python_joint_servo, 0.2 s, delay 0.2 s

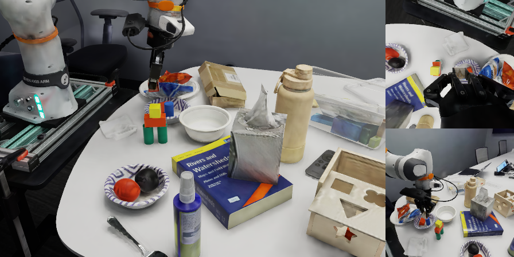R joints 25 -14 -13 -160 -6 135 -3, 305 66 152, -21 -8 -98, -35 94 0, 31. Camera 689 -820 577, -24 82 -52, 96 28 0
arm.servo_j([0.432, -0.250, -0.218, -2.801, -0.113, 2.351, -0.050])
arm.gripper.move(0.031)

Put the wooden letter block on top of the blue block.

arm.servo_j([0.435, -0.117, -0.210, -2.695, 0.043, 2.347, 0.219])
arm.gripper.move(0.000)
